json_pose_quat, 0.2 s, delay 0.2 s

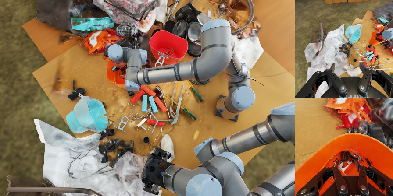R 727 -250 82, 10 -23 -97, -47 -87 16, 57. L 375 270 434, 49 0 -87, -4 -100 -2, 88. Camera 380 249 1213, 10 -29 -95, -95 -32 0
{"right": {"position": [0.727, -0.250, 0.082], "rotation": [0.100, 0.963, -0.237, 0.075], "gripper": 0.057}, "left": {"position": [0.375, 0.270, 0.434], "rotation": [0.004, -0.967, 0.022, -0.252], "gripper": 0.088}}

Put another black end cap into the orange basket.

{"right": {"position": [0.690, -0.198, 0.175], "rotation": [0.092, 0.985, -0.131, 0.069]}}
